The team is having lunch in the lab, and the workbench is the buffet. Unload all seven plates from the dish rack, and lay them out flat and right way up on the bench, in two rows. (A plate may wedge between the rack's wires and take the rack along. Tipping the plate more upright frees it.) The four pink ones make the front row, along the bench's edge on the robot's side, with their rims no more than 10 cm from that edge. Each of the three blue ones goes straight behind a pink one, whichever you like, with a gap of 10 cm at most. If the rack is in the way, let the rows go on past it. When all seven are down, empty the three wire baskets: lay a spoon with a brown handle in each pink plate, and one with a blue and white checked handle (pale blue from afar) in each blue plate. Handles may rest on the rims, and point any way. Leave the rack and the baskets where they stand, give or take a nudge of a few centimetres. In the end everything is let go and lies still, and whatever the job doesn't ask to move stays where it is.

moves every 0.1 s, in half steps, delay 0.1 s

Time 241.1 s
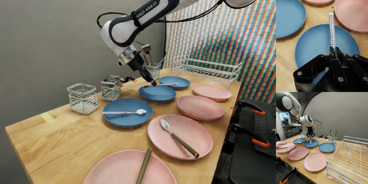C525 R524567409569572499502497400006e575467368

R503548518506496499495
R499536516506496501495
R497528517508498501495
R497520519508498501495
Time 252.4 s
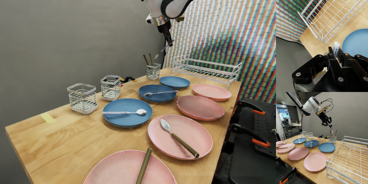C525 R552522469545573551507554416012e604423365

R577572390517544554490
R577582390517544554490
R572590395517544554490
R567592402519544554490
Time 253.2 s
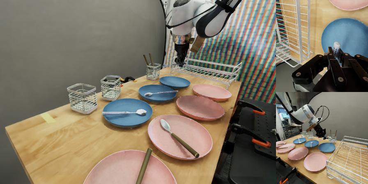C525 R567551448525584549442553438012e612416360

R523602458509524531490
R515600467505516519490
R506586477504508512490
R501574484503504506490
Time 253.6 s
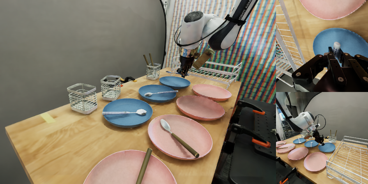C525 R571566443520585549429547447012e608419363

R495558493e472532527
R491546497e478528524
R490532500
R492524499
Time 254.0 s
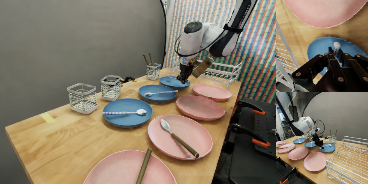C525 R571573442520584550428547449012e603424365

R493516497
R495512497
R495508495
R495508495
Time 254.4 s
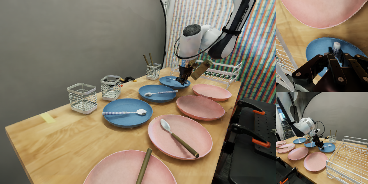C525 R571574443520584550428548449012e602425366

R495508495501496504518
R497510494501496504518
R499510494500498502518
R499508496500498500509
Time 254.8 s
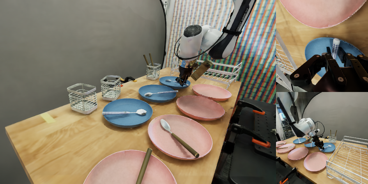C525 R571575443519584550428547448030e602425366

R497504496
R497502496
hold
hold
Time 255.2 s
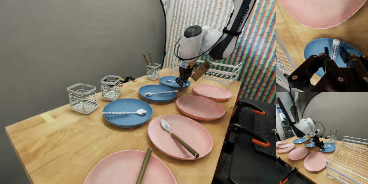C525 R570575442519584551429547448031e602425367

hold
hold
hold
hold
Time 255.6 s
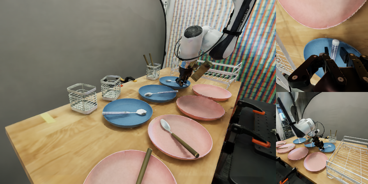C525 R570575442518584551429547448031e603425367

R495480493500500502500
R490460487
R472432503497500509508
R459408521496498515508
R446394551495496521506
R432390578492494528500
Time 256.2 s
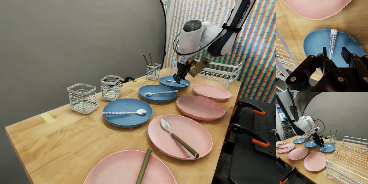C525 R564567445513585551426542447038e606422366

R423398598491492532500
R417408609491492532500
R412418616493490534500
R408426618493490534500
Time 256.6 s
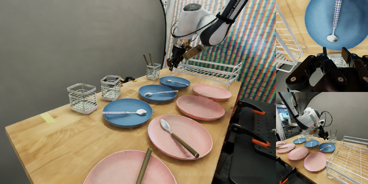C525 R552551461497588548421527445039e613421370

R402438621493488534500
R401446626493488534500
R401458624493490532500
R404466621493490532500
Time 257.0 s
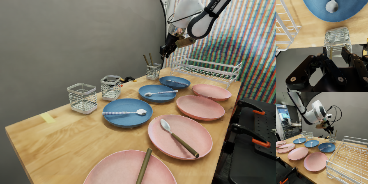C525 R540540478480587545420512441039e618425379

R412484608494492525500
R421502596495492521500
R442512564496494511500
R459516537495494507500
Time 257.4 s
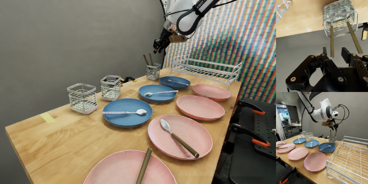C525 R530536492468584544421502439039e620433388

R474514516496496501500
R483508505
R488504500
R489504498
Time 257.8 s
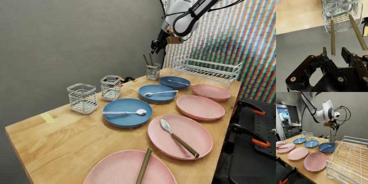C525 R528537495467584543421500439039e620437391

R491504497
R493506497
R498504498
hold
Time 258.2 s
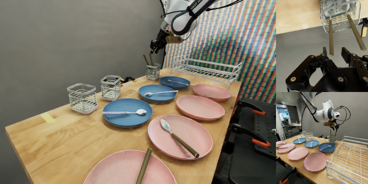C525 R526538494467585542422500438039e619437391

R504502501
R505500503
hold
hold
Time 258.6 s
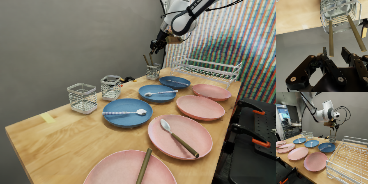C525 R527538494467585542422501438039e619438392

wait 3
R493516507
R486532514502498500500
R479546522
R474556527502496500500
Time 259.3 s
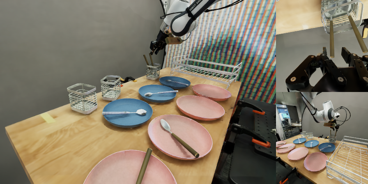C525 R526541495468585542422501438039e618440393

R474554529
R477548530
R482532525
R487518520
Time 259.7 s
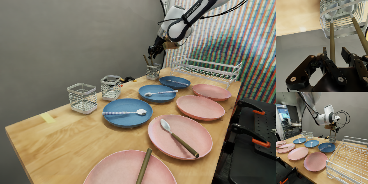C525 R523548498468585541422501437039e615446395

R492506515
R496500511
R497500509502498500462
R497502509502498500462
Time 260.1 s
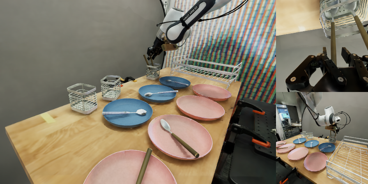C525 R522549499467585541423501437035e614448396

R499504506502498500465
R499504504502498500475
R498504502502498500484
R500504500502500500488
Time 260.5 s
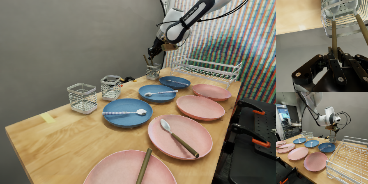C525 R522549500467585542423501437013e614448396

R494490501502500500488
R490476500500500500488
R486458502
R484444501
